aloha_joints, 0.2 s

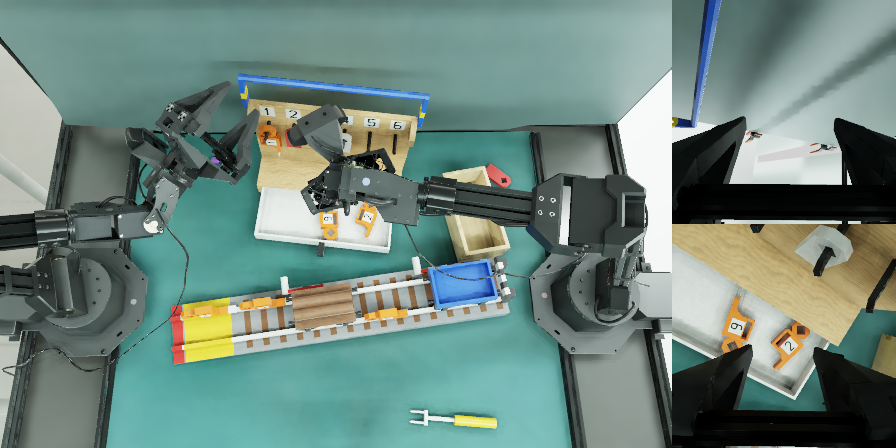R joints -11 23 -16 -26 77 54, 181 -7 180, 42 -1 -91, 41 -89 20, 46. L joints 17 -25 49 -49 -51 -67, 219 152 372, 78 -59 21, 8 42 90, 66. Camera -198 26 1035, 33 -2 -94, -1 -100 1
[0.302, -0.440, 0.856, -0.861, -0.881, -1.170, 0.94, -0.197, 0.402, -0.287, -0.446, 1.338, 0.951, 0.66]

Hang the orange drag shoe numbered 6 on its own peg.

[0.296, -0.470, 0.805, -0.862, -0.885, -1.164, 0.97, -0.174, 0.434, -0.240, -0.449, 1.274, 1.101, 0.66]
